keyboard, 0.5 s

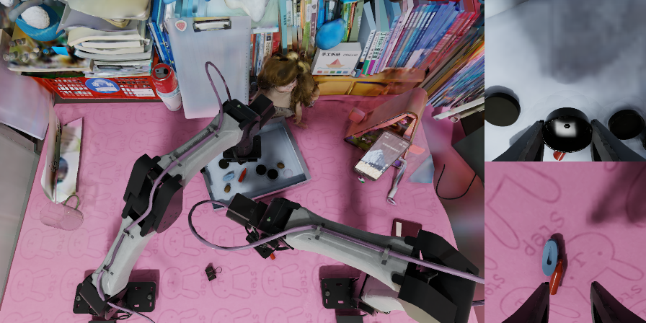R 68 757 89, 0 100 0, 72 0 70, 29. L 3 778 320, 2 100 3, 100 -2 1, 31. Camera 822, 0 93 37, 100 0 0

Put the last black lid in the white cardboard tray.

R> a11 f3 s5 x1 L> f4 s1 x13
